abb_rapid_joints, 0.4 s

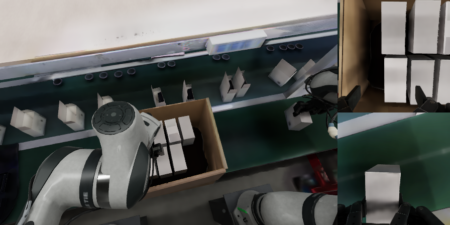R joints -18 -3 -26 -143 -2 140 -26, 329 -631 162, 0 0 -100, -30 -95 0, 49. L joints 0 -47 -37 -158 -29 114 -15, 258 108 259, 0 0 -100, 0 -100 0, 89. Camera 127 42 852, 44 -9 -89, -21 -98 0
T_ROB_R: MoveAbsJ [-18.3,-3.2,-26.1,-143.2,-2.3,139.8,-25.9], vmax, fine, tool0;
T_ROB_R: g_MoveTo 48.8;
T_ROB_L: MoveAbsJ [0.3,-46.8,-36.8,-157.6,-28.5,113.8,-14.7], vmax, fine, tool0;
T_ROB_L: g_MoveTo 88.9;

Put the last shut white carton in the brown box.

T_ROB_R: MoveAbsJ [-17.9,-5.0,-25.4,-144.5,-3.4,139.2,-24.0], vmax, fine, tool0;
T_ROB_R: g_MoveTo 48.0;
T_ROB_L: MoveAbsJ [0.6,-47.1,-36.2,-157.1,-27.9,113.0,-14.4], vmax, fine, tool0;
T_ROB_L: g_MoveTo 88.8;
